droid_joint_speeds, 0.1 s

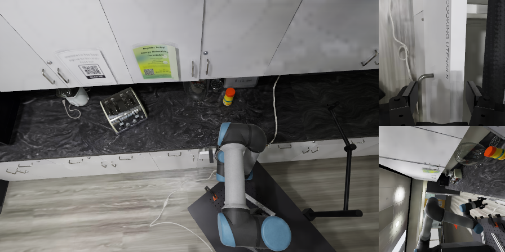R joints -223 7 100 -214 -88 -98, 453 -218 -16, 25 -17 -95, 78 -54 31, 50. Camera 242 220 1552, 31 -25 -92, -62 -78 0

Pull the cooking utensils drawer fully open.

[-0.03, 0.31, -0.27, -0.40, 0.06, 0.00, 0.41]
